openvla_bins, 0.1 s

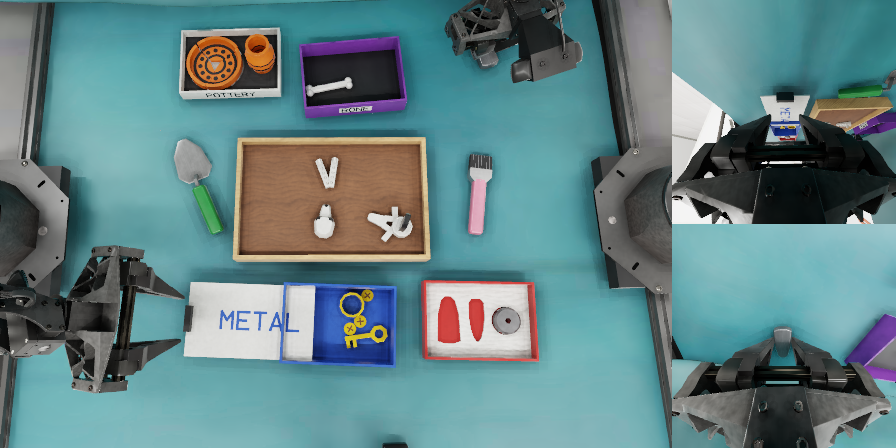R 230 -266 724, 2 20 98, -95 31 -4, 28. L -204 115 575, 50 20 84, 4 -98 20, 47. Camera 673, 0 -20 -98

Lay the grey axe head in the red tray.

128 128 128 128 128 128 0 128 128 128 128 128 128 190
